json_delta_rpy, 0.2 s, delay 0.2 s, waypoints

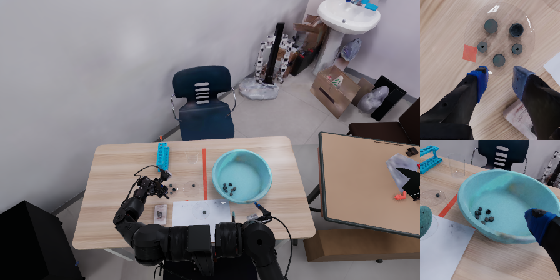R 171 -172 225, 95 27 -18, 30 -95 12, 94. L 346 213 55, 24 -24 -94, -71 -70 -1, 24. Camera -147 -27 1238, 56 -1 -83, -5 -100 -2

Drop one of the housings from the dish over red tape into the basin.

{"left": {"position": {"x": -0.7, "y": -1.9, "z": -12.1}, "rotation": {"roll": -0.2, "pitch": 0.2, "yaw": -0.5}, "grip": 0.26}}
